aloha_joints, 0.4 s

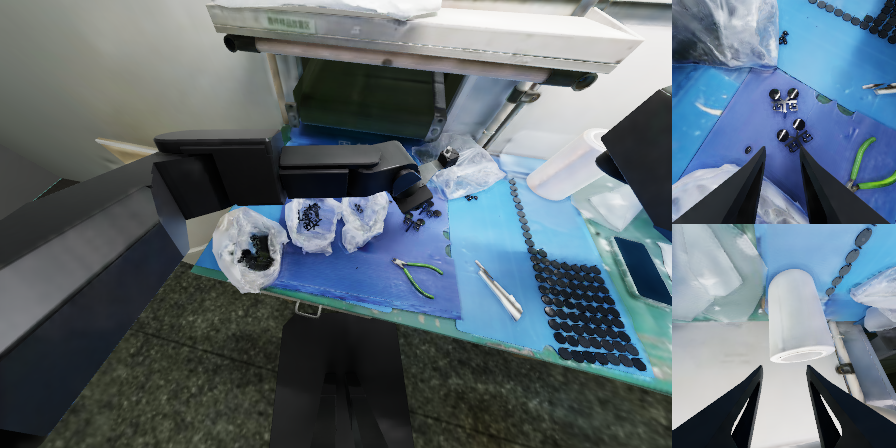R joints -79 32 -94 -64 -114 -86 -67, 546 -670 201, 62 -5 -78, 17 98 6, 49. L joints 65 -6 -90 94 66 17 -55, 493 -170 90, 17 -53 -83, -95 -31 1, 38. Torso joints 17. Base. Camera 219 23 463, 49 -1 -87, -1 -100 0
[1.134, -0.097, -1.569, 1.639, 1.144, 0.288, -0.968, 0.38, -1.386, 0.559, -1.646, -1.110, -1.997, -1.509, -1.171, 0.49, 0.017, 0.000, 0.000, 0.000]

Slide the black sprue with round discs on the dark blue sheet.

[1.196, -0.229, -1.514, 1.869, 1.195, 0.393, -1.093, 0.40, -1.386, 0.559, -1.646, -1.110, -1.997, -1.509, -1.171, 0.50, 0.017, 0.000, 0.000, 0.001]
